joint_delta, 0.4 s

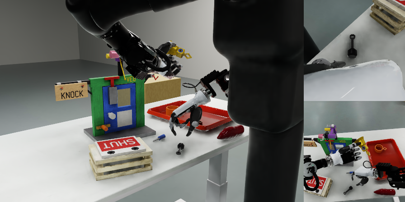R joints 48 -19 -6 76 -88 -8 2, 288 9 38, -43 62 -65, 81 58 2, 34, tips -29 103 192, -36 166 215, -42 112 160, -63 117 152, -84 123 145. L joints -64 30 5 -94 -33 -7 -13, 383 -37 320, 19 -76 62, 58 -42 -70, 37, tips 22 115 189, 23 188 198, 32 129 148, 54 134 141, 75 138 136. Camera -334 658 391, 74 -62 -25, -64 -77 0

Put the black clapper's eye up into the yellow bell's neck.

R493517499489505504497505t500501500i500500500 L436519552465718631412463t500500500
